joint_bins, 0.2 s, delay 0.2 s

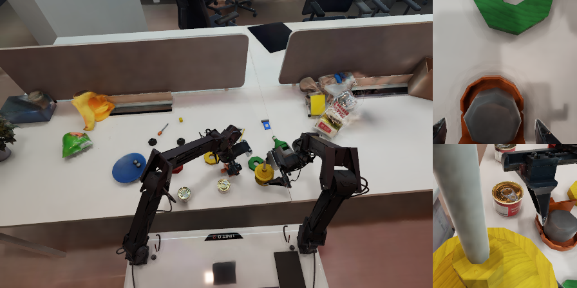R joints -5 101 60 -71 -59 -117, 249 -180 96, -13 87 -48, 99 14 0, 74. L joints -46 126 103 -49 6 25, 331 -65 51, 10 -29 -95, -95 -32 0, 65. Camera -153 14 913, 57 -2 -82, -6 -100 -2

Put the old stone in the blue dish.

128 128 128 128 128 128 94 128 129 128 128 128 128 192
